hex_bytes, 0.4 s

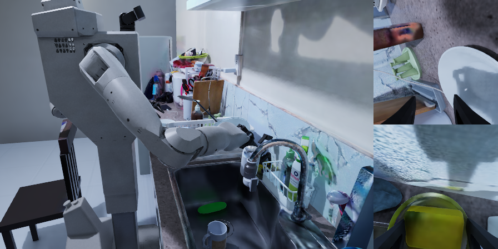R 369 577 1049, 64 76 11, 34 -15 -93, 64. L -169 499 1567, 79 60 -11, -57 79 22, 41. Camera 826, 0 34 94, 100 0 0

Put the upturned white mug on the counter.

8587D877C80B8018077418465358C59867E293A6CC
